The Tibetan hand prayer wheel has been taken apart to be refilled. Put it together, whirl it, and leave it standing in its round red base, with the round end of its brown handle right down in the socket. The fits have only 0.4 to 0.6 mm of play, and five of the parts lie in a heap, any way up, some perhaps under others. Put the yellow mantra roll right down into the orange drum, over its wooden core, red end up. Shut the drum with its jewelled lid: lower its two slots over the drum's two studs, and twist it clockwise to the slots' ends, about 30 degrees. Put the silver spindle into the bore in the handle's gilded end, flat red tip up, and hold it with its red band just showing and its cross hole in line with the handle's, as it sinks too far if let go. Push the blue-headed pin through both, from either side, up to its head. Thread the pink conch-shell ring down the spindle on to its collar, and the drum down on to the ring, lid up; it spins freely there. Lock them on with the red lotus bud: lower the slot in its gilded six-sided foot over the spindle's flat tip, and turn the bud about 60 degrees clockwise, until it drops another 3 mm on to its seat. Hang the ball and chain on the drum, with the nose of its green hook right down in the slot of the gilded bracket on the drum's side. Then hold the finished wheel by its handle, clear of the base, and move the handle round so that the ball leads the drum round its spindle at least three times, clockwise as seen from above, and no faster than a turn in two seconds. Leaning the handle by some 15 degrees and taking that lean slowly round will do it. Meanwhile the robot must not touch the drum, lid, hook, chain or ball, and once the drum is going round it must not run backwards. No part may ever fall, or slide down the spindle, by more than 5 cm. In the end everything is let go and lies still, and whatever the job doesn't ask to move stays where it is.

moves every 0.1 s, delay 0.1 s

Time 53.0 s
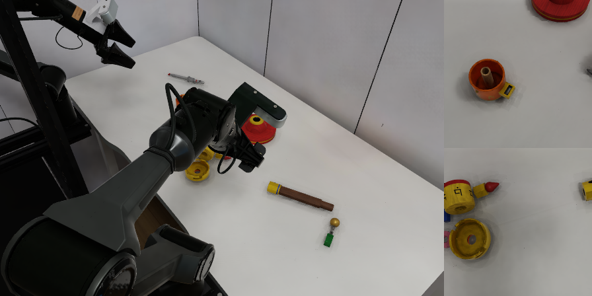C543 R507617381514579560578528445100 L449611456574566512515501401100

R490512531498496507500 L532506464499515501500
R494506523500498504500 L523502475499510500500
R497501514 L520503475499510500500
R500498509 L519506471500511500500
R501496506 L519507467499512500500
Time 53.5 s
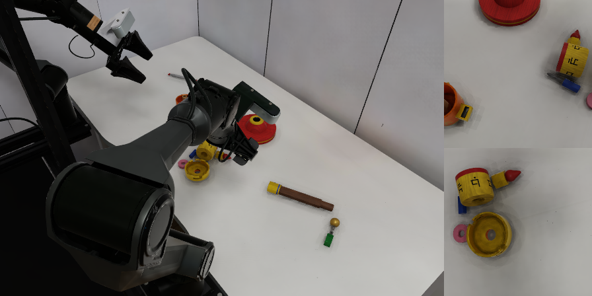C543 R504623389506582557578532446100 L458615445573569499498501400100

R501496506 L517505472499510500500
R501496505 L514504476499508499500
R501496504 L511503479499507499500
R501498503 L509502481499505499500
R501499502 L507502485499504500500
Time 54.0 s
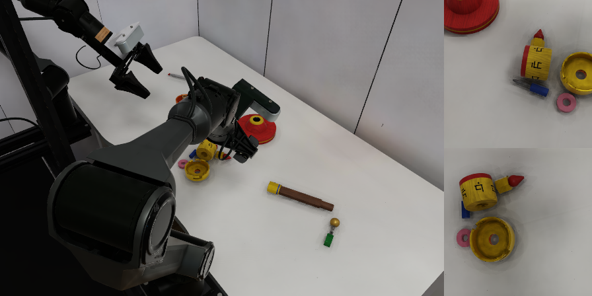C543 R504622390506581558578532447100 L463619435570570490485501401100

L506501487499503500500
L506500489499503499500
L506499488499503499500
L507499489499503499500
L506500489499503499500
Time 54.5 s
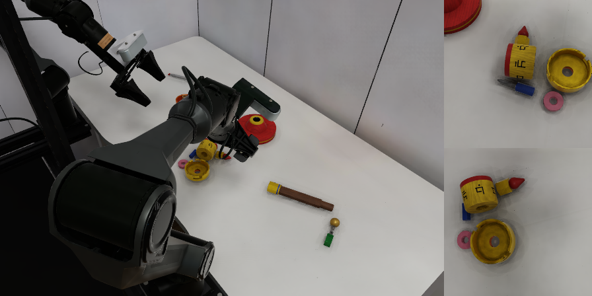C543 R504622390506581558578532447100 L464621431568572487480500402100

L505498492
L504497494
L503497496
L503498496
L503498496
L503498497
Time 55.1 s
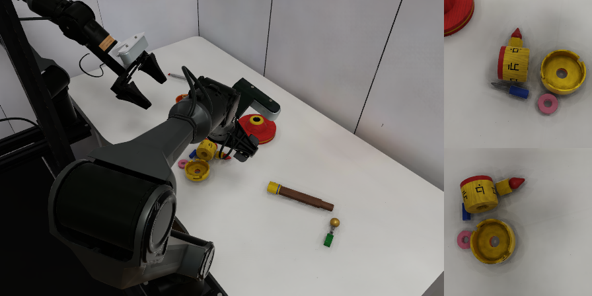C543 R504622390506581558578532447100 L465621429568571485478500402100

L502498499
L501499499
hold
hold
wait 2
L505502502498496504474
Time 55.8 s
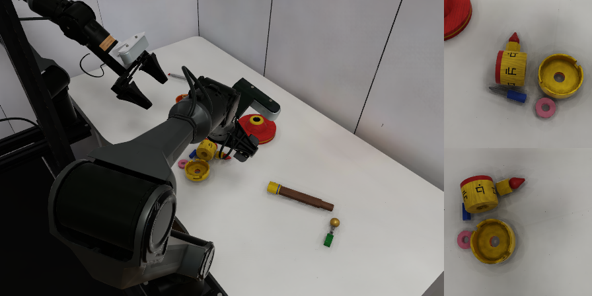C543 R504622390506581558578532447100 L466621429569571485478500402100

L509505504495491508474
L513508506492487512486
L513512507490484515500
L513514507489482516500
L513515507489482516500
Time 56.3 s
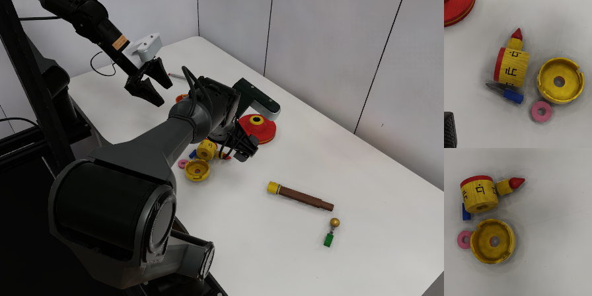C543 R504622390506581558578532447100 L471623429563577487490491401075

L513516507489481516500
L512516507489481516500
L512516506489481517500
L511517506488482517500
L511517505488482516500
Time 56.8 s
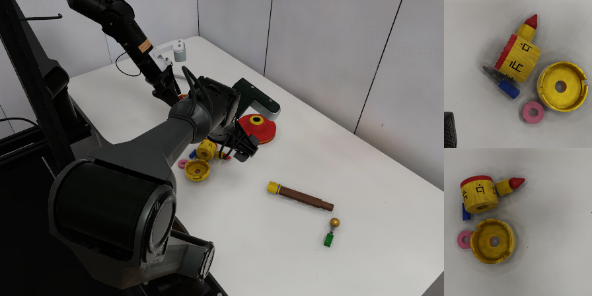C543 R504622391506581558578532447100 L478629431549587489518478404075

L510518505489482516500
L510518504489482516500
L510519505489482517500
L509519504488482517500
L508519504488482517500
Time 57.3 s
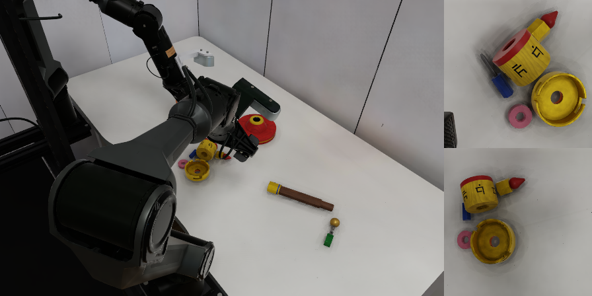C543 R504622391506581558578532447100 L485636432534593486546471416075

L507519503489482516500
L507520503489482516500
L507520503489482517500
L507520503488482517500
L506520503488482517500
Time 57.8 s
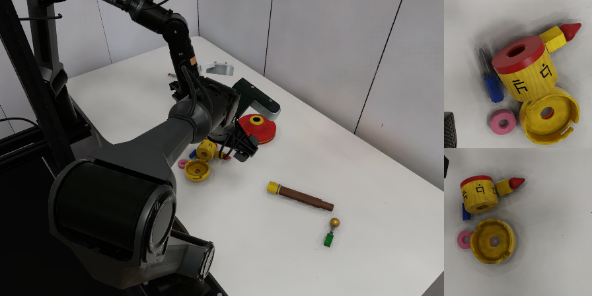C543 R504622391506581558578532447100 L490645434519596479570472435075

L505519503488483516500
L502513502492488512500
L501510501492490511500
L500509501493491511500
L500509501493491510500
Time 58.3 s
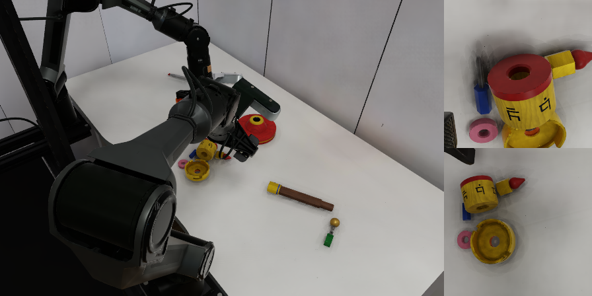C543 R504622391506581558578532447100 L494652435509595471585478453075

L498508501494492509500
L497506502494493508500
L498505501494493508500
L498505501494493508500
L498505501495494508500
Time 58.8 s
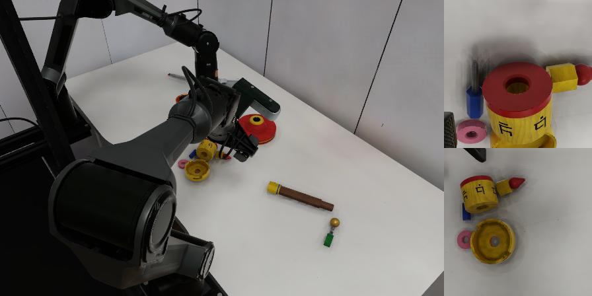C543 R504622391506581558578532447100 L496656435503594465591483463075

L497504501496495506500
L496501501497497505500
L495499500497498503500
L495497500498499503500
L494497500498500503500
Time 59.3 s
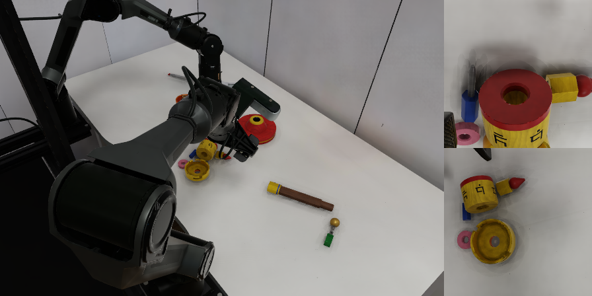C543 R504622391506581558578532447100 L497658435501593463594486468075

L494498500498500503500
L495498501
L498498501
hold
hold
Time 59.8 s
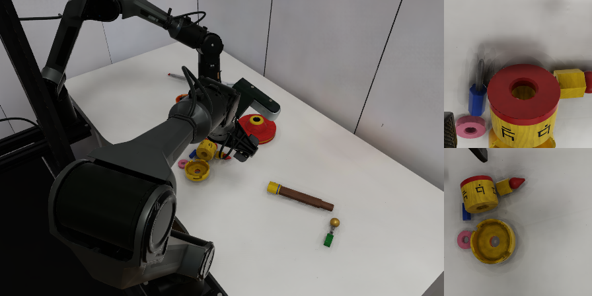C543 R504622391506581558578532447100 L495658435499592461594488469075

hold
hold
L500506496500500500495
L499513492500501500495
L499518491
L499521492
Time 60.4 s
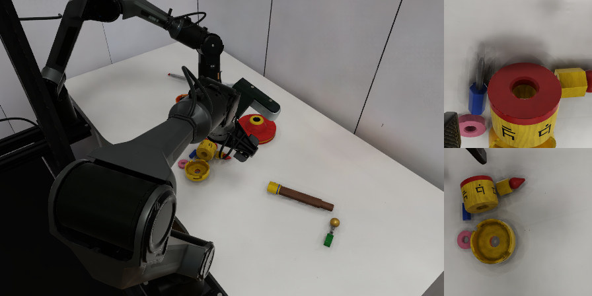C543 R504622391506581558578532447100 L495659435498592461594489469071

L499519492
L499516493
L499514494
L499513494
L499511495
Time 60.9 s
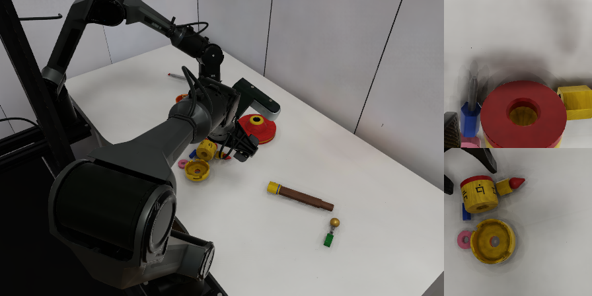C543 R504622391506581558578532447100 L495664433499592461595488469071

L498512495
L498512495
L498510495
L498508496
L498506497
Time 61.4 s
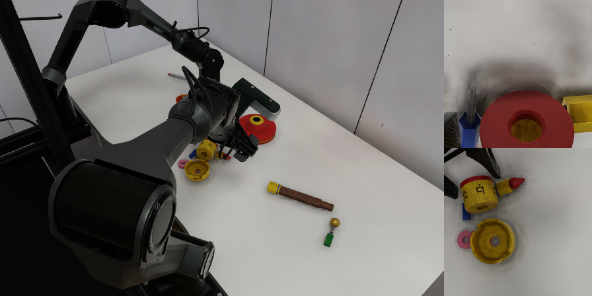C543 R504622391506581558578532447100 L495667432498592461594489469071

L498505497
L498505497
L498504497
L498504498
L499502499
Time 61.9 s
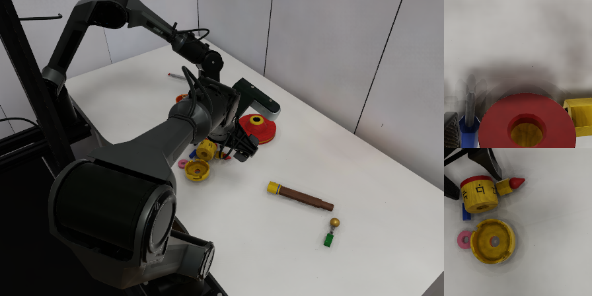C543 R504622391506581558578532447100 L495668432498592461594489469071

hold
hold
hold
L500500500499500500494
L500500500499500500494
L500500500499500500488
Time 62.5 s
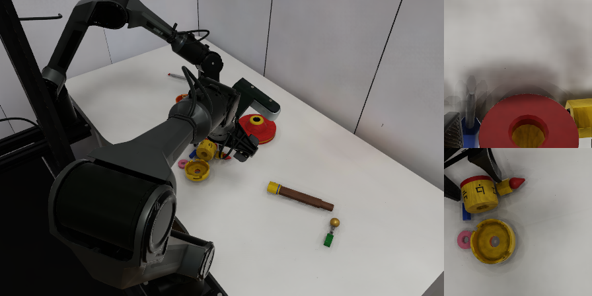C543 R504622391506581558578532447100 L495668431498592461594488468067

L500500501500500500488
L500500501500500500488
L500500501500500500488
L500500501500500500488
L501500501500500500488
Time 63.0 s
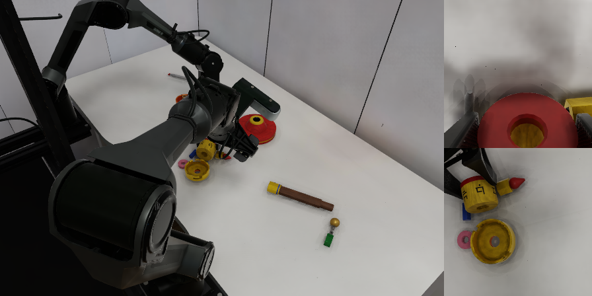C543 R504622391506581558578532447100 L495668431498592460594488468049

L501500501500500500494
L500500501500500500494
L500500501500500500494
L501500500500500500504
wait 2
L500491500
L500482499
L504476500500499496500
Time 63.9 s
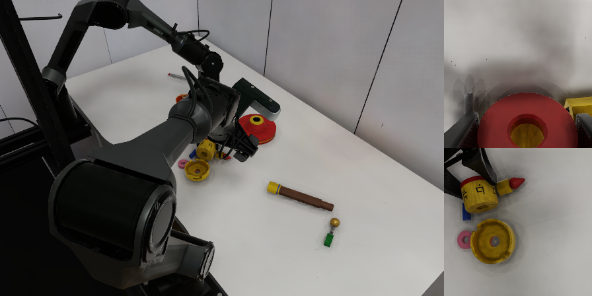C543 R504622391506581558578532447100 L495668431498592460594488468049

L508470502500498491500
L514472505501497484500
L518477507501495479500
L521481510503494476500
L522482513504493475500
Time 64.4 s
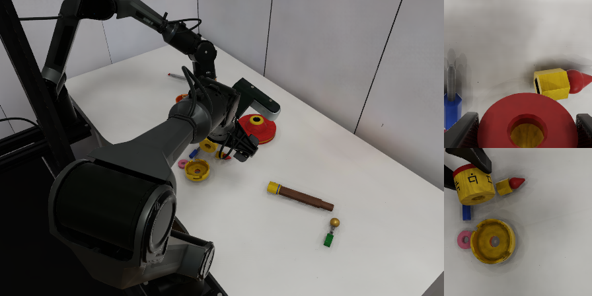C543 R504622391506581558578532447100 L498660432513591461592474470049

L522485512507494475500
L522488509509495475500
L521492509512495477500
L519494509515496478500
L515494511517496480500
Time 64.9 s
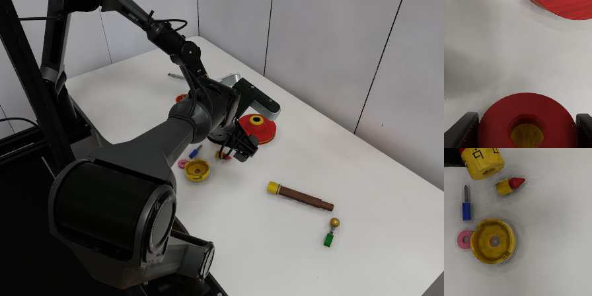C543 R504622391506581558578532447100 L506658437543586473582450473049

L511493515519495482500
L506492520520494484500
L502491523521494486500
L497490526523494488500
L493489528524494490500
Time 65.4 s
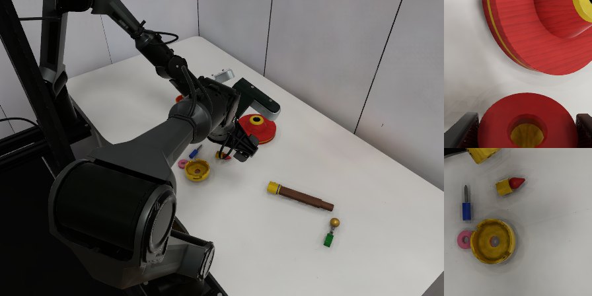C543 R504622391506581558578532447100 L508659444561579499574443463049

R499499515499497504500 L488488530525493492500
R498498529498495507500 L485487531525493494500
R497498525498495506500 L490487521517496495500
R496502527498495507500 L490487518515496497500
R496504531497494508500 L489487517515497497500
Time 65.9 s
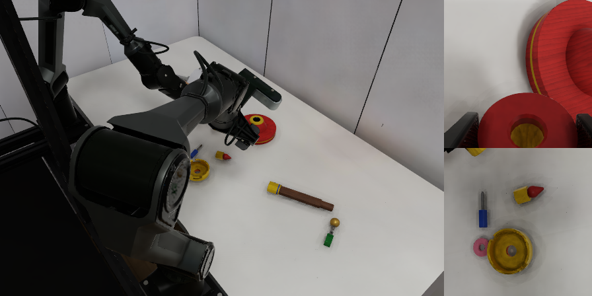C543 R504621399499582557579536450100 L502658455565572526573451453049

R496504536498493509500 L487487518516497498500
R497505538499493509500 L484486520517496498500
R497507539499492509500 L483485520517496499500
R497508539499493509500 L483484519517495499500
R497510539500493510500 L482483519517495500500
